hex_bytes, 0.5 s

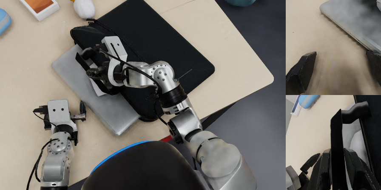R -138 596 311, -79 53 32, 61 62 49, 19. L -224 681 247, -15 47 87, 99 8 13, 77. Camera 695, 0 93 38, 100 0 0

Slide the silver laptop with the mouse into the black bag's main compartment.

8047FF7F780D806812FFF8208258107FE80A805000
